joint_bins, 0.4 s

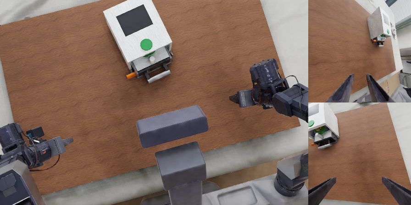R joints 11 71 -37 14 1 12, 250 -288 189, 25 15 -96, -5 -98 -17, 93. L joints 14 83 -41 18 -45 9, 265 274 189, 18 -60 -78, -2 -80 60, 26. Camera 136 39 1342, 15 -4 -99, -28 -96 0

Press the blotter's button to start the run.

done
